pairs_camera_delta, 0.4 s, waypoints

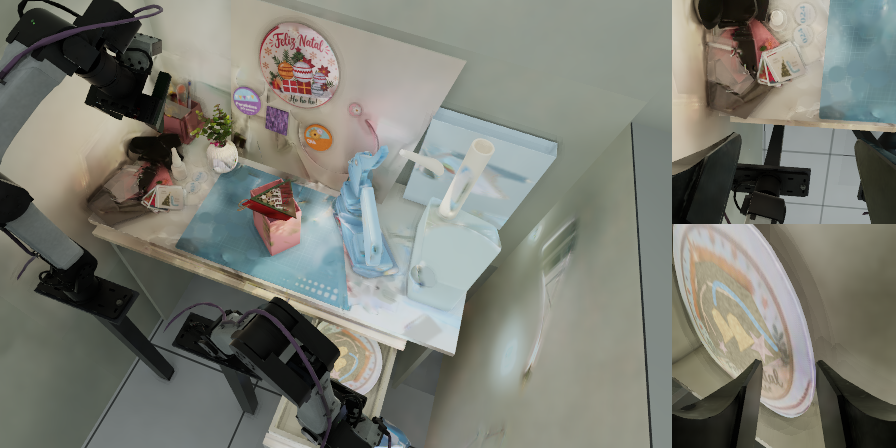R -7 386 991, 31 9 95, -36 93 3, 39. L -393 -210 857, 6 8 99, 95 31 -8, 87. Camera 958, 9 -54 -84

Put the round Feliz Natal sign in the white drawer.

R: position x=-5 y=-115 z=-72 rotation rx=+4.4 ry=-13.8 rz=-18.5 | L: position x=+0 y=+0 z=+0
